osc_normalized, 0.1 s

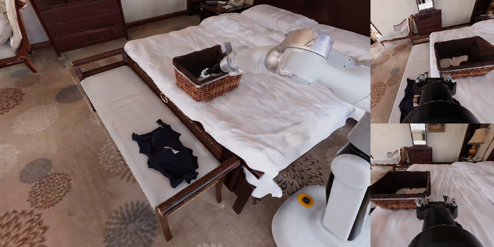R 757 -112 266, 83 2 -56, 2 -100 -1, 71. L 740 350 288, 73 9 -68, -2 -99 -15, 44. Camera 11 915 884, 58 -36 -73, -53 -85 0

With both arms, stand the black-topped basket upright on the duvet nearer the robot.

[0.056, 0.039, 0.004, 0.008, 0.014, 0.001, -0.38, 0.080, -0.036, -0.016, -0.046, -0.018, 0.014, -0.16]
